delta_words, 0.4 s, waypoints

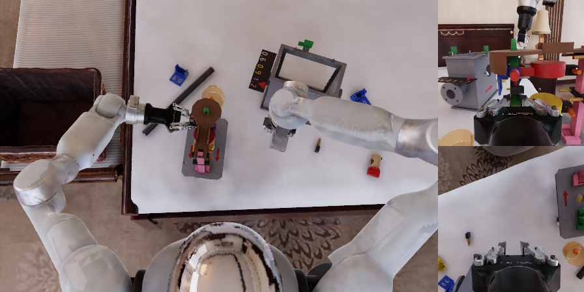R 189 1100 398, 5 99 15, -95 1 30, 28. L -30 1130 442, 98 17 -9, -9 1 -100, 16. Camera 1278, 1 95 31, 100 -1 0

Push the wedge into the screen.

R right 139 down 95 away 4 tipaway 1 cw 2 close 1 L right 0 tipaway 0 close 16
